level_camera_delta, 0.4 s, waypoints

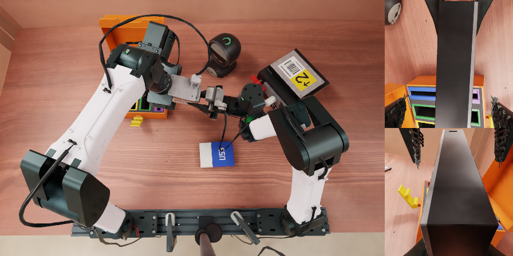R -13 658 309, -98 2 21, 19 -25 95, 26. L -67 599 308, 20 95 24, -20 28 -94, 73. Camera 787, -2 95 31, 100 2 0

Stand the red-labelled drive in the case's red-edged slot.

R500500500500500500474 L496513502497501502457
